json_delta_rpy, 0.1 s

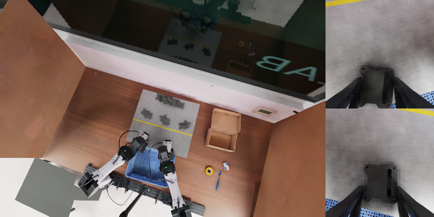R 317 -63 143, 51 16 -84, 27 -96 -2, 45. L 316 98 142, 49 -15 -86, -21 -98 5, 41. Camera 228 -86 1475, 25 10 -96, 31 -95 -1

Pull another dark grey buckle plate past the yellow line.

{"right": {"position": {"x": 1.3, "y": 0.8, "z": 15.2}, "rotation": {"roll": 0.2, "pitch": -0.4, "yaw": -0.2}, "grip": 0.68}, "left": {"position": {"x": 1.6, "y": -0.5, "z": 12.0}, "rotation": {"roll": 0.0, "pitch": -0.6, "yaw": 0.3}, "grip": 0.68}}
